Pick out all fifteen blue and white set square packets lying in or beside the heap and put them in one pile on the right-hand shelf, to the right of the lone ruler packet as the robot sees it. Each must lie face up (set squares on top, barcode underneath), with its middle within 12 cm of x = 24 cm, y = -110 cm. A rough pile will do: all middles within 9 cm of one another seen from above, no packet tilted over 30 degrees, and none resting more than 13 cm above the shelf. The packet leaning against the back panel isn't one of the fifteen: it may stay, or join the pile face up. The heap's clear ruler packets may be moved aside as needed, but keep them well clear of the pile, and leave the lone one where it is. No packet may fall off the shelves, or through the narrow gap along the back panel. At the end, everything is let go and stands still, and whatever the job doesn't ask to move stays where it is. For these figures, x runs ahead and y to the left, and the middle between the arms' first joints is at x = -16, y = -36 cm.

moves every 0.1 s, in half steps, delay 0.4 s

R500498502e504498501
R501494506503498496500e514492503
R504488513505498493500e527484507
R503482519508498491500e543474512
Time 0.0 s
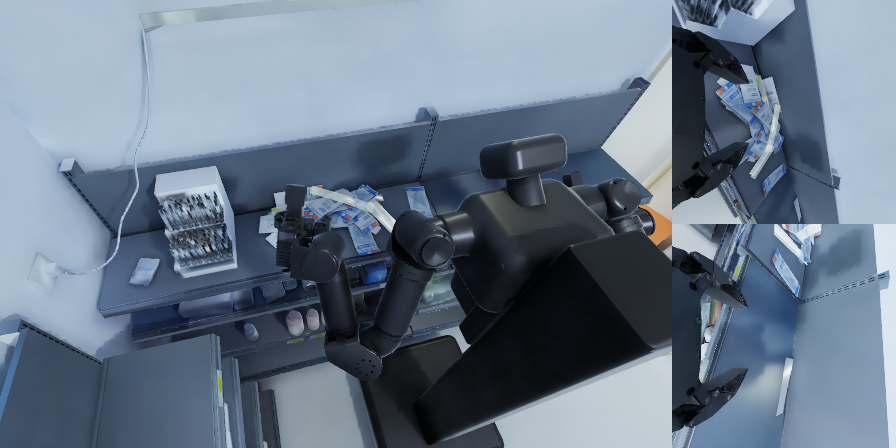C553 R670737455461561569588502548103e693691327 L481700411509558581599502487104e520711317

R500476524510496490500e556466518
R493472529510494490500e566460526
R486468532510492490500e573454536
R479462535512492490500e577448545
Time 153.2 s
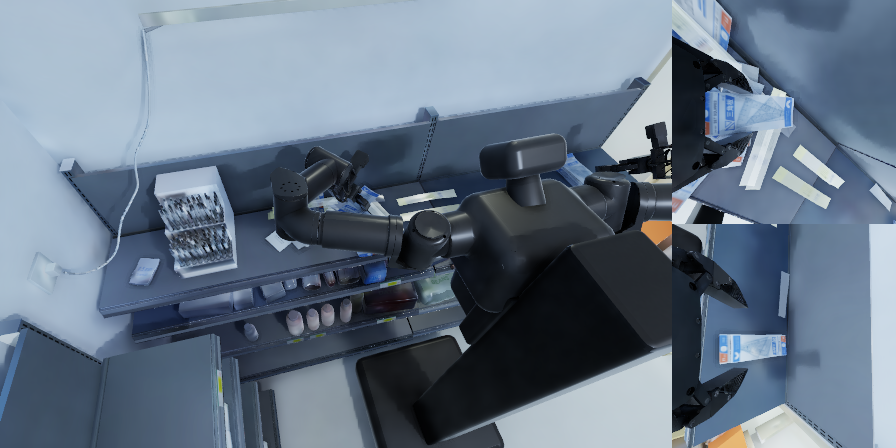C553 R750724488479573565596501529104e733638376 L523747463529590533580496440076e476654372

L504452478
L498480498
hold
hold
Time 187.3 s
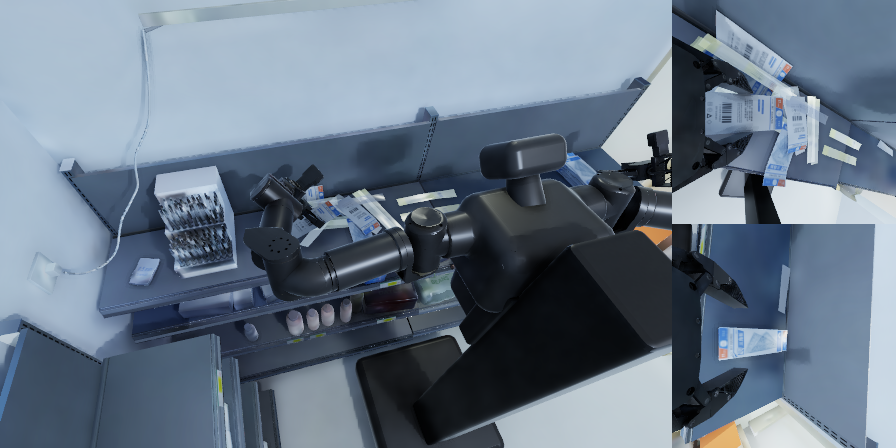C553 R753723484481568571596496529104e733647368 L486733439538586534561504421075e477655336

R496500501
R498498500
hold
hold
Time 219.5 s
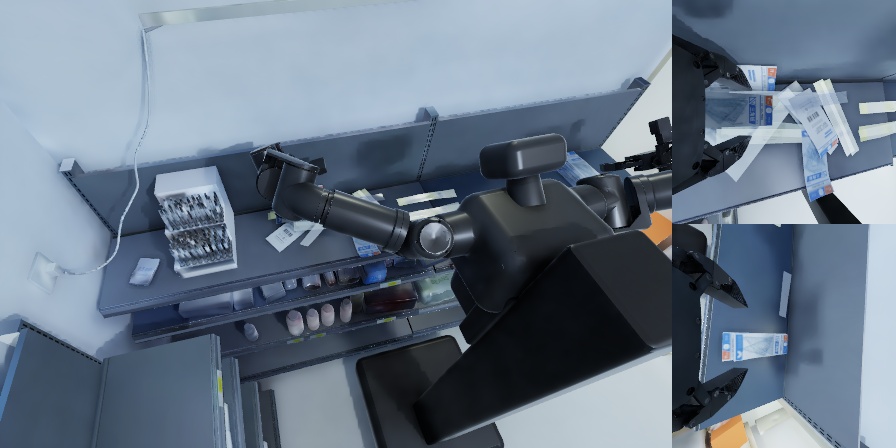C553 R751719487482575564595497530104e729622382 L479746455531595510515505401085e479642379

L499510504
L499508504
L499508504
L499508504
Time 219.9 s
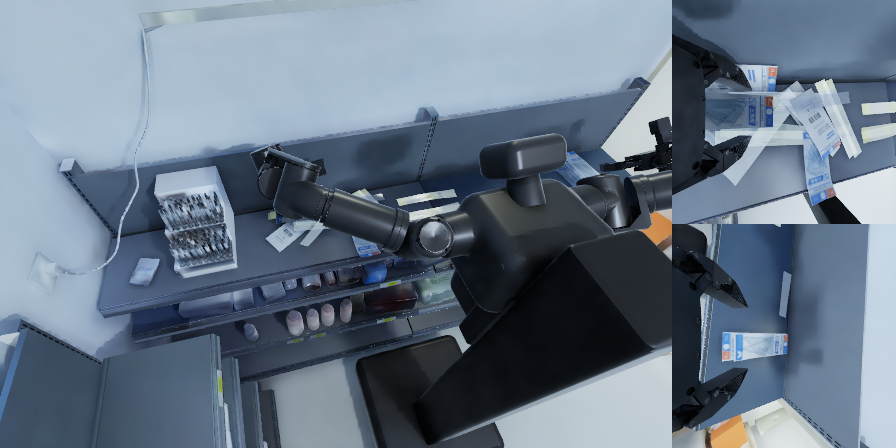C553 R751719487482575564595497530104e729622382 L479748456531595510515505401085e479643381

L499506504
L500506502
L500504502
L502504502
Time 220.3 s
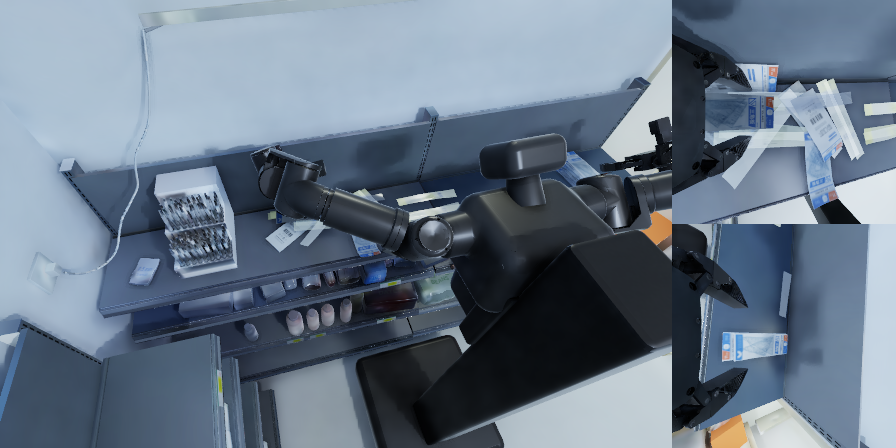C553 R751719487482575564595497530104e729622382 L478750456531595510515505401085e479644382

L501502504
L500504502
L500506502
L500506502
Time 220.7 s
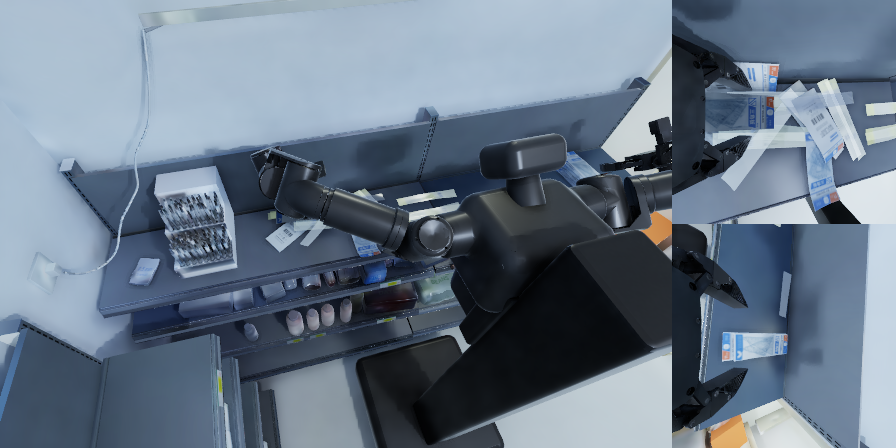C553 R751719487482575564595497530104e729622382 L478751456531595510515505401085e480644382

L502504502
L500504502
L500506502
L500506502
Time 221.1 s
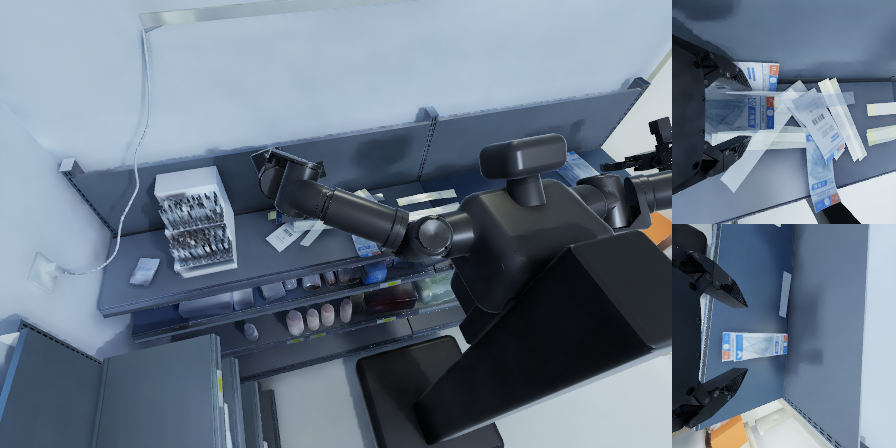C553 R751719487482575564595497530104e729622382 L478752456531595510515505401085e480645383

L502504502
hold
hold
hold
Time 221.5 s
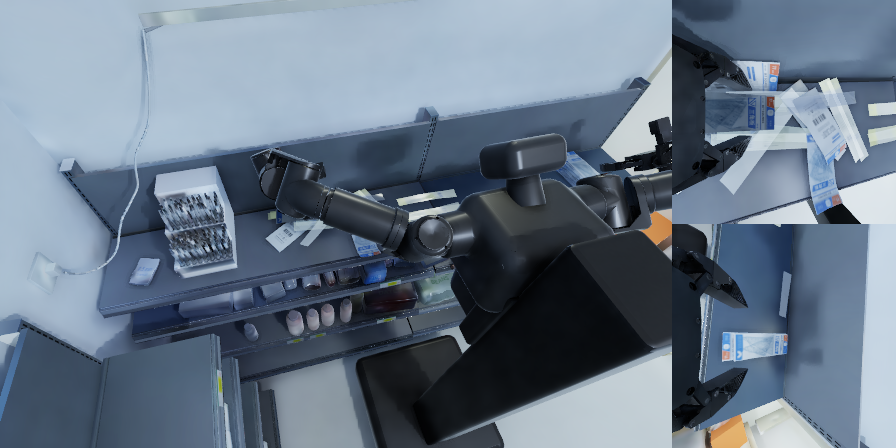C553 R751719487482575564595497530104e729622382 L478753456531595510515505401085e480645383

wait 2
L500502500
L500504500
L500504500
L500504500
L500506500
L500506500
L500506500
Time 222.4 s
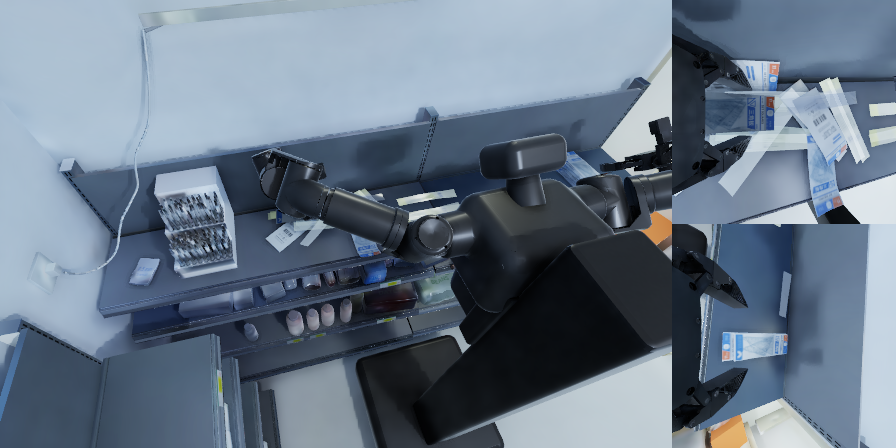C553 R751719487482575564595497530104e729622382 L478753457530595510515505401085e480646384

L500504500
L500504500
L502506500
L502506500
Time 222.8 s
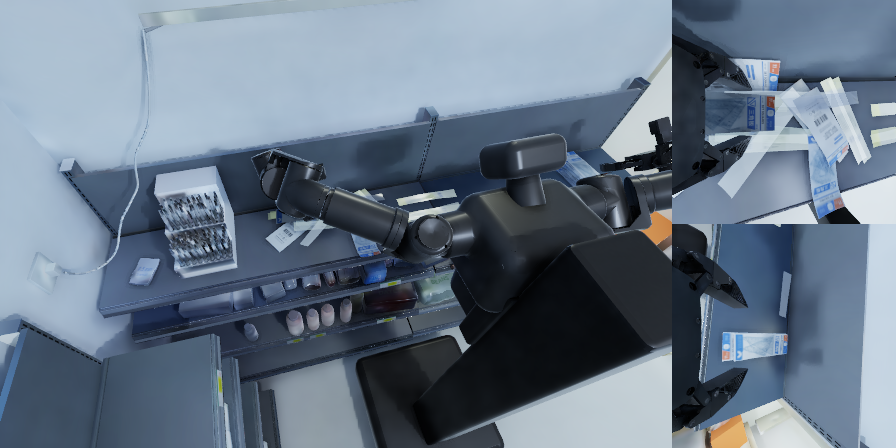C553 R751719487482575564595497530104e729622382 L478754457530595510515505401085e480646384

L500506498
L500504500
L500506500
L500508498
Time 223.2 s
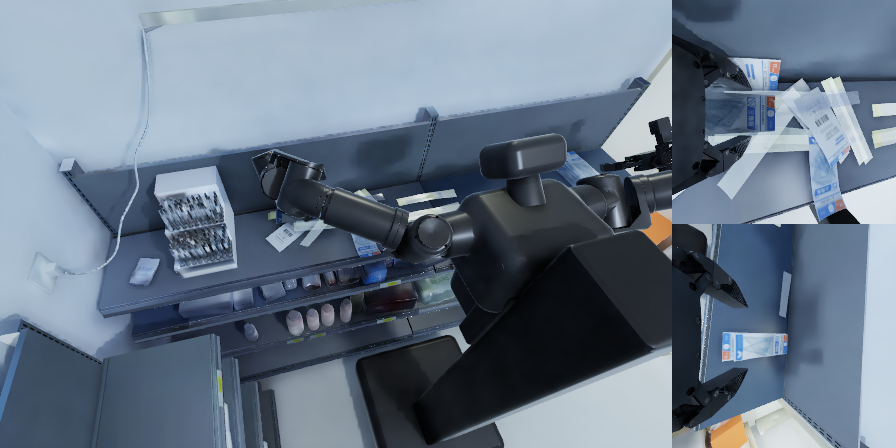C553 R751719487482575564595497530104e729622382 L478755457530595510515505401085e480647385

L500500500
hold
hold
hold
